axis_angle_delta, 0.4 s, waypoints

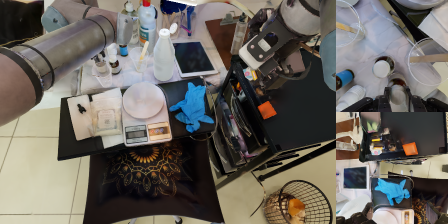R 400 -237 360, 25 5 -97, -97 -7 -25, 87. L 711 179 81, 4 4 -100, -79 61 -1, 28. Camera 73 -1 752, 49 -8 -87, -9 -100 4

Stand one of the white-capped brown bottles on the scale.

right position: 0.0 0.0 0.0; gripper: 8.8
left position: -0.2 -0.1 6.5; rotation: 0.46 0.89 0.00 0.7; gripper: 2.0
